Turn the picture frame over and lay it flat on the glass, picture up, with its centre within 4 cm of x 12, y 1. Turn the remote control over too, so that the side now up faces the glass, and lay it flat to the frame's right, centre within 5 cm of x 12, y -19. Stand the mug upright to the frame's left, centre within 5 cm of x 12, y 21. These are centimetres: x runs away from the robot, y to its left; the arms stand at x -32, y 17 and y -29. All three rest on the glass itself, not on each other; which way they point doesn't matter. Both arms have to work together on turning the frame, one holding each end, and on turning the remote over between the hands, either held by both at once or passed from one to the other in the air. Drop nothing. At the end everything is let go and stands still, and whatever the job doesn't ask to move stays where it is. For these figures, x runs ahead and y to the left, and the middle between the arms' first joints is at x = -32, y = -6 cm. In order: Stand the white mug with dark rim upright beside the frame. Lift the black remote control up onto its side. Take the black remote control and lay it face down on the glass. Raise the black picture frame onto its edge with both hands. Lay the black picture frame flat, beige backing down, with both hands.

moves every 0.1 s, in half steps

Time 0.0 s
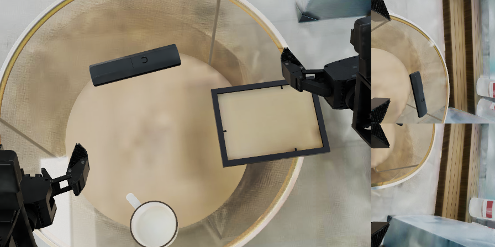C575 R551691339477558578596501528082e581653209 L441694297499560580600501501083e449643163

L524502482496504501492
L549506464494510501492
L563508454492512501493e466472465
L561508452492512501487e457470468
L563508452492514501490
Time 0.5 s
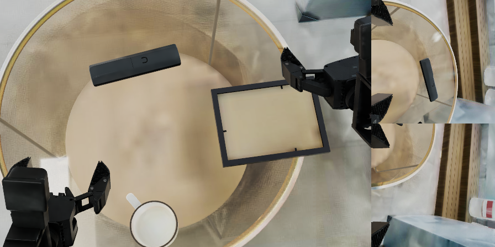C575 R551691339477558578596501528082e581653209 L452695288504564577600502493072e444638158

L563510452492514501493
L561508452492512501488
L561506452492512501491e475478483
L563506452492512501493e470480486
L563508452492514501488
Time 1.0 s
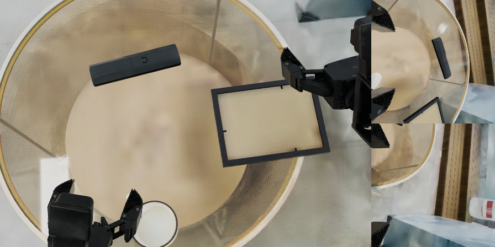C575 R551691339477558578596501528082e581653209 L467697277511569571598503482058e440633153

L565508453492512501490
L561508452492512501492
L563506452492512501488
L559506456494512501490
L554504461494510499493
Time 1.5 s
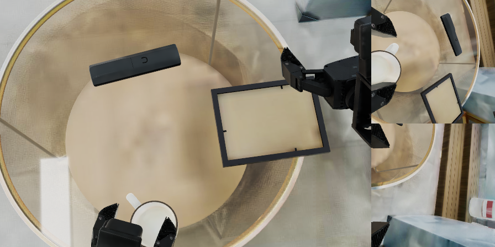C575 R551691339477558578596501528082e581653209 L482699266517574565596502472043e438631151

L540504469494508499500
L531506477494508501493
L524510482496508501493
L521508487498508502494
L516510489496506501500
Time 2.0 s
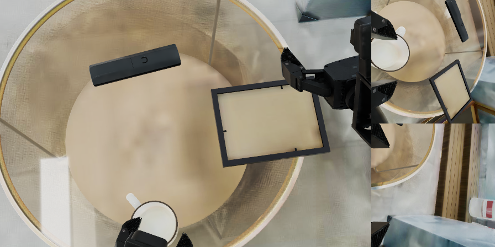C575 R551691339477558578596501528082e581653209 L489701260521577561594501466036e438632152

L514508490496506499500
L512506492
L512506492498504502500
L512508490498504502500
L511506494498504500500
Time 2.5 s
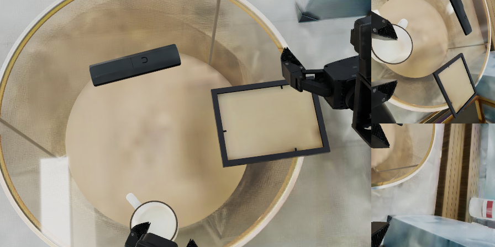C575 R551691339477558578596501528082e581653209 L492703258523578558593501462035e437633153

L507504495
hold
hold
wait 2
L502512502
L503524507
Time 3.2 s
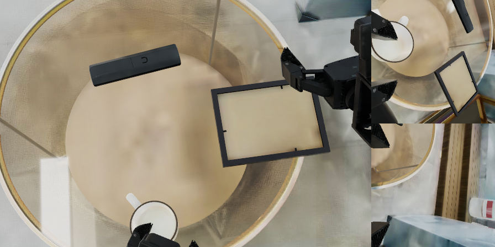C575 R551691339477558578596501528082e581653209 L492705258523579557592501462035e437633154

L504528509
L506528509
L506528509
L504528509
L503514507
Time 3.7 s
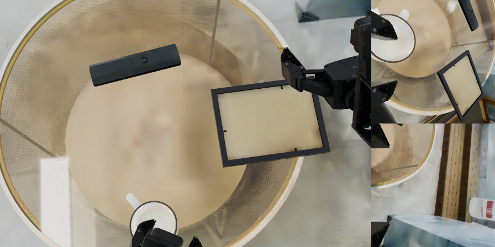C575 R551691339477558578596501528082e581653209 L493712260524578557592501461035e438635156

L502504502
L502502500500500500466
L502500500500500500466
L502500502500500500475
L502500500500500500493
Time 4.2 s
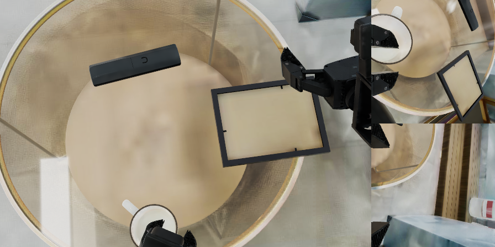C575 R551691339477558578596501528082e581653209 L493712260523578557592501461009e438636156

L502500500500500500492
L500500498500500500492
L500490500
L500480500
L502462502
L501448506
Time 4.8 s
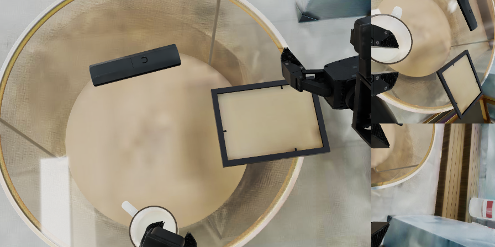C575 R551691339477558578596501528082e581653209 L493708259523579556592501461009e438635156

L501464506
L501484506
L499496504
L499496504
L497494504
L499496504
L499496504
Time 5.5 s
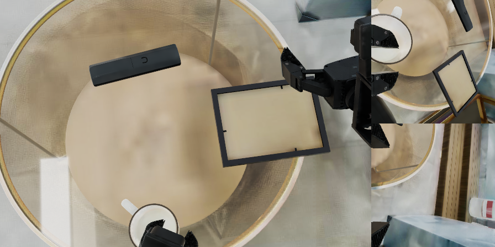C575 R551691339477558578596501528082e582652210 L494705260524579557592501461009e439635156

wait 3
R505510493495490493500 L478494520500494500493
R510518488491480484500 L456488541500488500493
R512512492492484486500 L460488540502490500493
R508512491492482488500e560484529 L461488538502492500493
R509520485491478484500e571478535 L456490541498490500493
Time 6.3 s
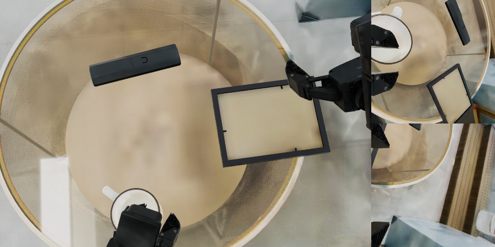C575 R552694336472565571591495540082e591651214 L487703266520579558594500467009e441638158

R514514492495484485500 L461488538500490500493
R504516489492482488500 L460486540502490498493
R507520485488478486500 L456490541500490498493
R512514492492484486500 L459490537502490502493
R508516491492484486500 L460492540502490500493
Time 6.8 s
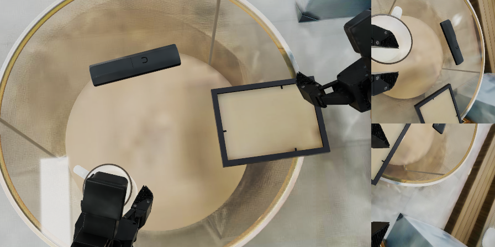C575 R556699333470574560581486557082e604645222 L475700277514578560597501476009e444643164

R509522485489478484500 L454494542500488500493e495520538
R512514490492484486500 L459492537500490500493e488516534
R512514492492484486495 L459494537500492500493
R509522485489478484495 L452500542500490500493
R512514492492484486500 L459498537502490502493
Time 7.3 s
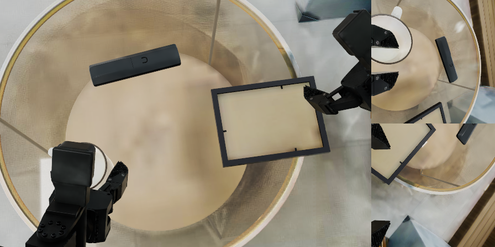C575 R558703330471582549568482571079e612639231 L464699287509578561599501485009e444647173

R510514490492484488500 L461500538500490500493
R511520486491478484500 L454504542498490498493e490514543
R512516492494484487500 L459500537502490500493e482510533
R508516489492482488500 L457502537502490502493
R511520486489478484500 L454510541498490500493
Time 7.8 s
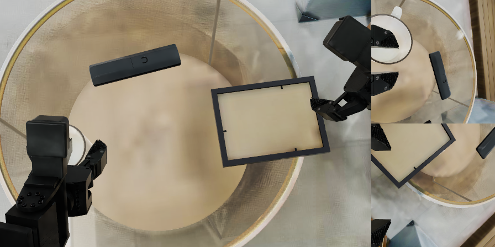C575 R561707327474589537554481582077e617633238 L455700295503579562600501494009e443650181

R513512494494484487500 L459504537500492500493
R508514489492484486500 L461504538502490500493
R513522486489478484500 L456512543500488500493
R510514492492484488500 L461508534500490500493e474502532
R514516490492482486500 L459506537500492500493e466498532
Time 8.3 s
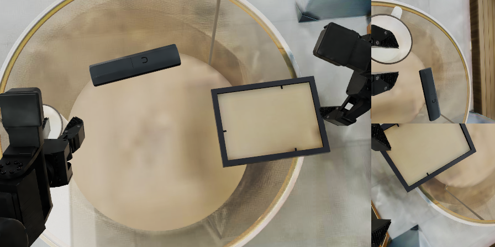C575 R563711324480594527538482591077e619628246 L445702305498579562600500502009e441652190

R515520486491476482500 L452516542500490500493
R512514492494484487500 L459508533502492500493
R510516490492484486500 L469514527500492500493
R515520486489476482500 L468526531500492500493
R517524485487472479494 L471538527500494500493e472494517
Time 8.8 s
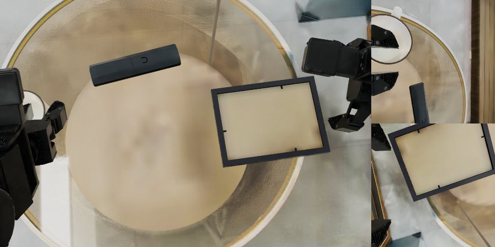C575 R566716321490598516517486598077e619624253 L436707313494578562600501510009e438652196

R517522485487476481494 L485542514e470492507
R512516490492484488495 L491534503
R510516492492482486500 L498514502
R512520488491480484500
R508516489492484488500
